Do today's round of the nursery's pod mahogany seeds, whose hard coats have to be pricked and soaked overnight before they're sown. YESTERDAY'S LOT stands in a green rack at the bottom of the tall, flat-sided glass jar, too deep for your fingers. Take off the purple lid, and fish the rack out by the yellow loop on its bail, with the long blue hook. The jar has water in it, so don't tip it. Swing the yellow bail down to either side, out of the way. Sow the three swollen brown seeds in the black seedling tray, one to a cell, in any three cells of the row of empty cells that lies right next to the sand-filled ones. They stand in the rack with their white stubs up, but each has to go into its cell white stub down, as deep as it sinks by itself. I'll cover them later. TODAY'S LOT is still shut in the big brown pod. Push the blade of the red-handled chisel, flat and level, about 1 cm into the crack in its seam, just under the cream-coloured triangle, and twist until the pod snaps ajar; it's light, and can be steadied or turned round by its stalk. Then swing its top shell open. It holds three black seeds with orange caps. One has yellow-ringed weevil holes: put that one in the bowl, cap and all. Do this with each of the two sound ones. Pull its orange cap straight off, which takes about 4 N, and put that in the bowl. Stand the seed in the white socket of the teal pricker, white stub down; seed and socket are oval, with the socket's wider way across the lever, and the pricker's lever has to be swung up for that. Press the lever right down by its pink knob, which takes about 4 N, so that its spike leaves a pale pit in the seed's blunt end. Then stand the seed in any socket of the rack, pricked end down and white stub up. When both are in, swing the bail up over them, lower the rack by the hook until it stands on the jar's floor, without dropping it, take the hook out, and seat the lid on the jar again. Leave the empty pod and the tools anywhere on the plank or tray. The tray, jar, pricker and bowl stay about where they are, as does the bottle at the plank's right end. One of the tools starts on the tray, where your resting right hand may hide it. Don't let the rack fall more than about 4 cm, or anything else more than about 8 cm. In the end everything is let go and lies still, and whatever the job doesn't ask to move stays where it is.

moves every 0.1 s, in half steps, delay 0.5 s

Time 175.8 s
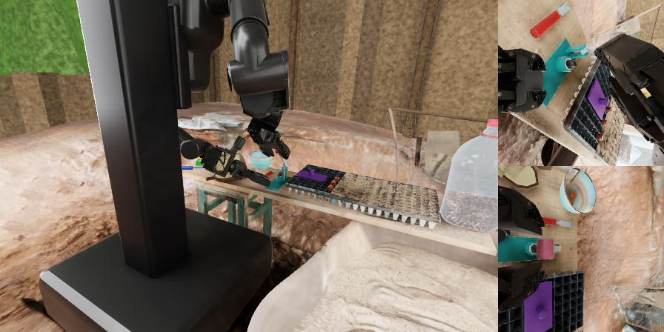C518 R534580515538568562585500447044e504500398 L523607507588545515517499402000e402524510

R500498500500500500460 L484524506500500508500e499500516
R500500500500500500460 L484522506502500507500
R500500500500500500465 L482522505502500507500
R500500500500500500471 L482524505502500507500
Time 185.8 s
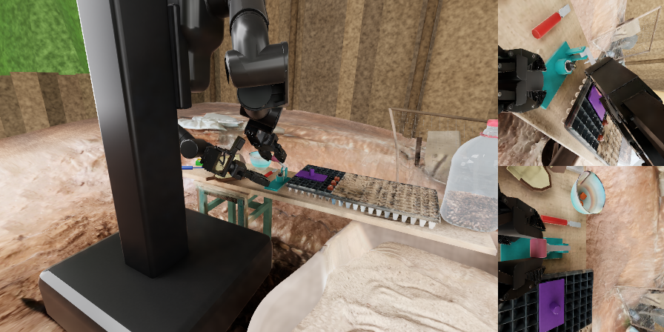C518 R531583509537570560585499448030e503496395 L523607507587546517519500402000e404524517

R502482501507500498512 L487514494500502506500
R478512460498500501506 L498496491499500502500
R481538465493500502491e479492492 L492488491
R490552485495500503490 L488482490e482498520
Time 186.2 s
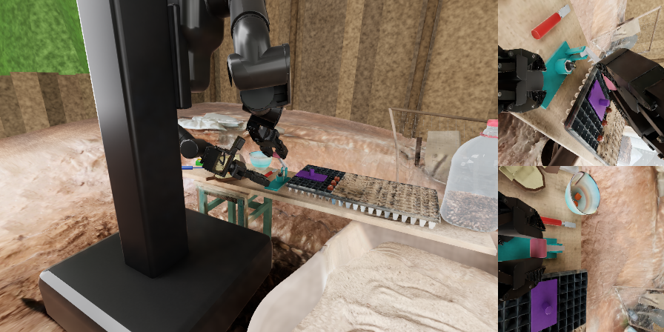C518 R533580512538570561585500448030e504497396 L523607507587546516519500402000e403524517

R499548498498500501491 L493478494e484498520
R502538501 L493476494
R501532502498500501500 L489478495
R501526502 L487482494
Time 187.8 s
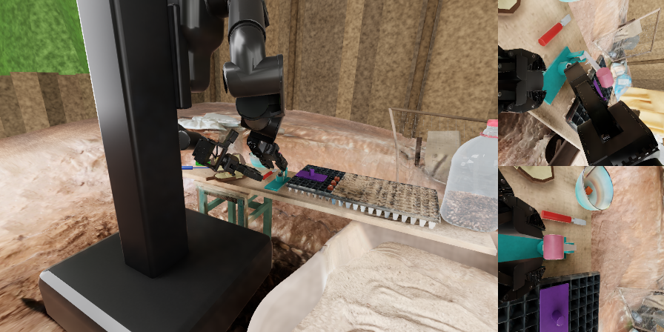C518 R532593511537570561586500448031e502501400 L515600505586548517519500402000e394523523

L501496496
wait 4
R509516513 L488486513513506491530
R515530527500502500500 L476470524523512484530
R517530528 L467472534530514484525
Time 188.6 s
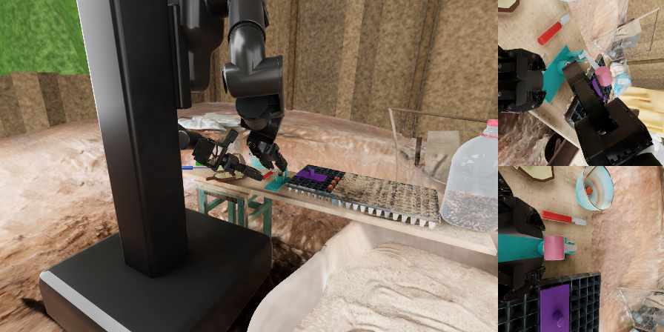C518 R532594511537570561585500448031e502502401 L515600505587547516518500402000e392523524

R514526523 L469468537530514482511
R513524520 L469468535530516482500
R513520520 L467472536532514484500
R509510513 L467470536532514484500
R505502506 L468468532530514482500
R501500502501500498469 L469470537530514482500e483488522
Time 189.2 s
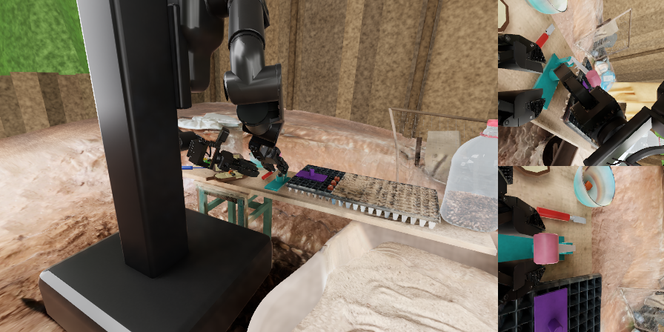C518 R535599515537570560585500447031e502506405 L511592509593532515510517402028e388521528

R500498500501500498469 L469472535530514482500
R500500500500500500478e513498499 L469472541530512482500
R500500500500500500485e515498498 L468472539532514484500
R500484500502500499485 L470472539532514484500
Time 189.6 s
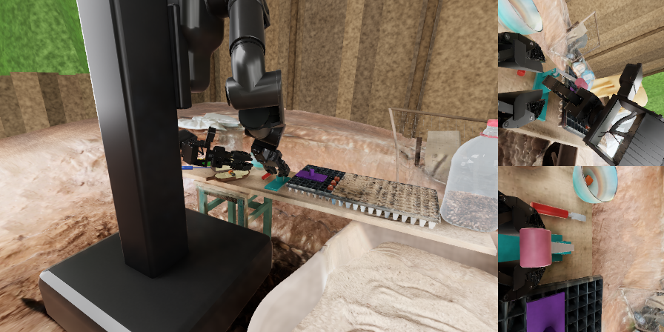C518 R536602518537570560585500447031e503509408 L504585516598516511504537407029e384519534

R501470498503500497485 L470472539530514482500
R497464495515500490490 L469474541530514482500
R496468491528500483490 L469476541532514482500
R474490459512500493490 L469476543532514482500
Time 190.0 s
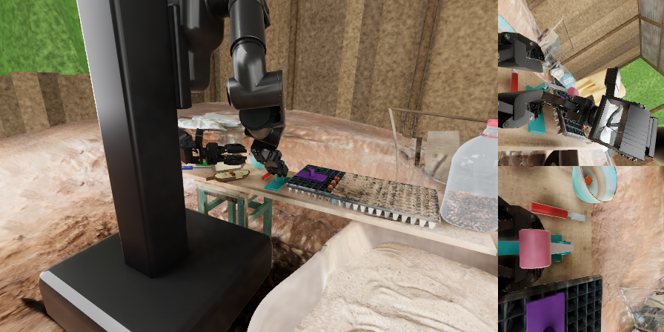C518 R536602518538570560585500447016e503509408 L499579521600503503501553415029e383516539

R459504438494500505490 L469478543530514482500
R455486445491498516490 L468480545530512482500
R453472453492494527490 L470480546532514482500
R460458472494492534490 L471480544532514482500
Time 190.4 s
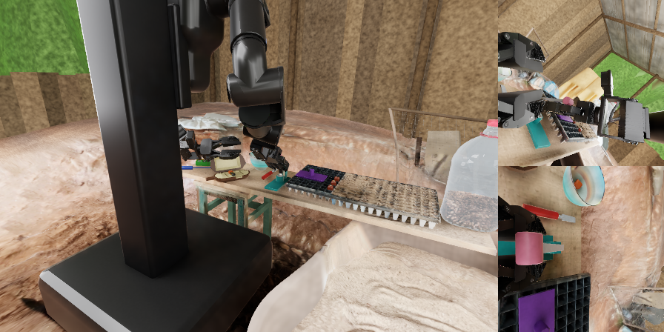C518 R537595519542562567585499447016e503506405 L492572527599489492502570429029e383513546

R465454484494490536490 L470480546532512482500
R469450493496490534490 L482490528519508491500
R468452495496490534490 L496498515506502500500
R468458501494490536490
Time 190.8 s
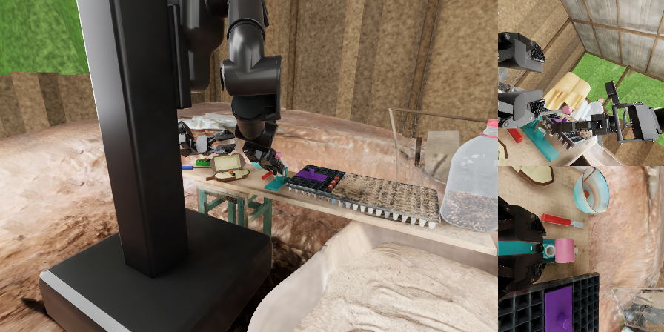C518 R528593508534566566586507449016e502498397 L485567535595477477507584447029e386510552

R473462509494490534490 Le496506493
R475464520496490534490 Le496506491
R476468526496490534490 L499502504
R480474534494490534490
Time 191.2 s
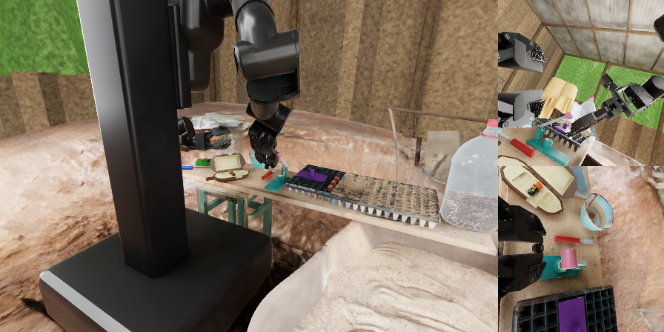C518 R520585505513574565584526453016e509491392 L481564541591474468511590458029e387508556

R479480538494490534490
R483482545495490532490e545546559
R480484546494490534490e543546567
R480486548494490536490
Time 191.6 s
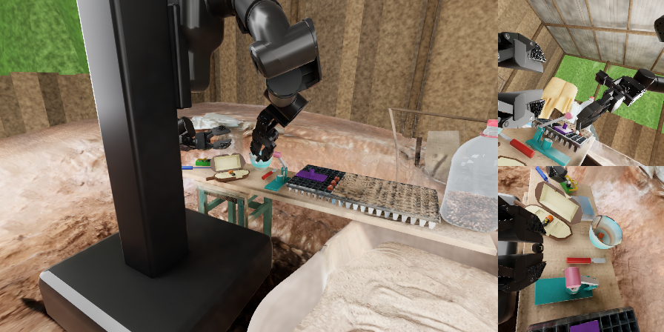C518 R511577508484577562576550458016e519491395 L481564541591474468511590458029e387508556

R480488546494490536490
R480490546494490534490
R478488548494490534490
R476488547492490535490
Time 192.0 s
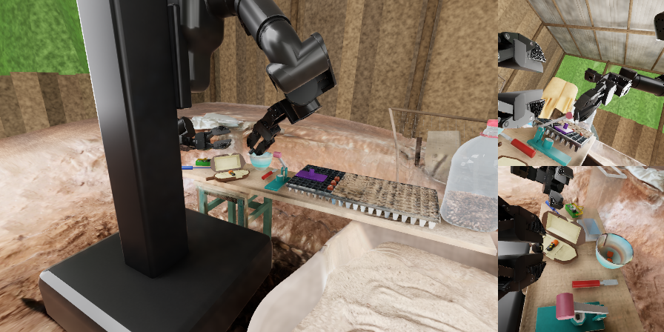C518 R505572516459571557563567461016e528499405 L481564541591474468511590459029e387508556

R474488549491490537490
R490498528494494519490
R491498524497496518490
R485492525496494522490
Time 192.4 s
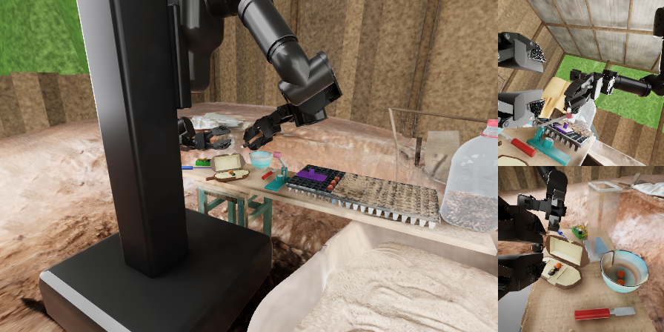C518 R499569526438559551545581462016e535506421 L481564541591474468511590459029e387508556

R485490529496494522490
R496496515497498512490e524492534
R497500512495498509490e523488528
R495502509495496509490
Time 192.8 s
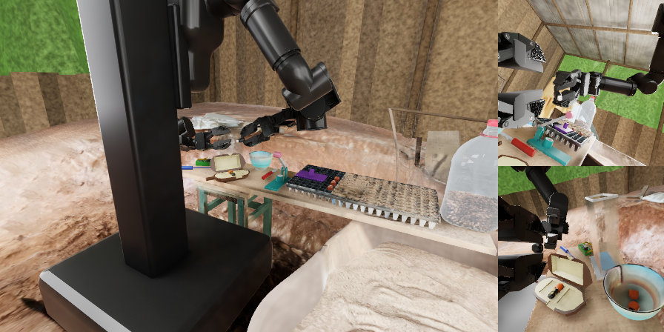C518 R495567533425547546531587462016e539510435 L481564541591474468511590459029e387508556

R494498513497496510490
R497498512497498510490
R497500510497498510490e517490528
R497500510498498508490e521486529
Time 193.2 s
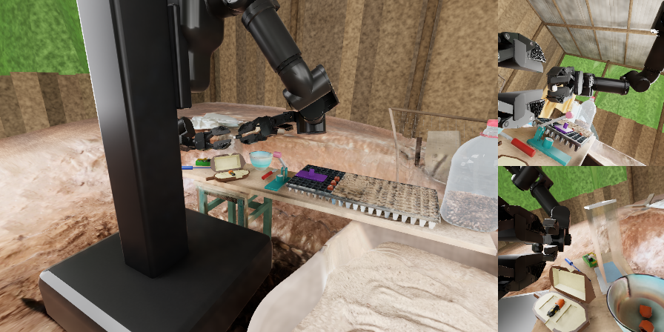C518 R492565537419538544521590461016e541511443 L481564541591474468511590459029e387508556

R500504508496496505490 Le498506491
R503502505 Le496506491
R503502503
R504504499
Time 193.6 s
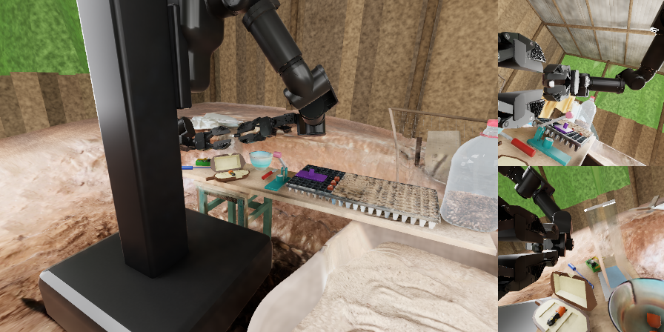C518 R490563540415532542515591461016e542511450 L481564541591474468511590459029e387508555

R503502497
R503502497
R503502497
R502504499
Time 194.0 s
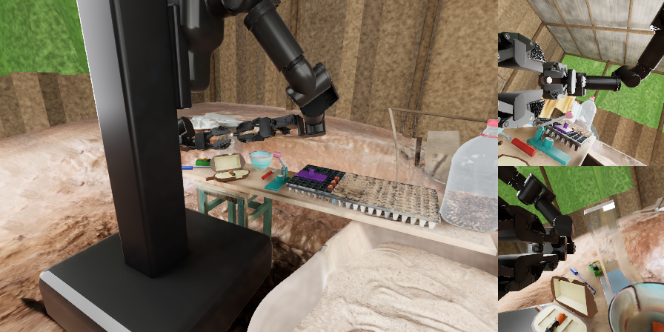C518 R489563541413529540512591460016e544509454 L481564541591475468511590458029e386509555

R502502499
hold
hold
hold
